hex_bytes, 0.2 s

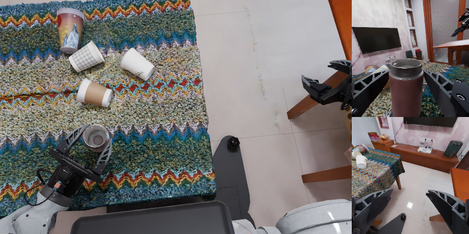R 365 663 304, -37 59 72, 88 -2 47, 79. L -207 727 154, 50 4 87, 85 20 -50, 66. Camera 835, 0 96 27, 100 0 0

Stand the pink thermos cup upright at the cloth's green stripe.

80080080080080080000078B82D7C699182E677AA1
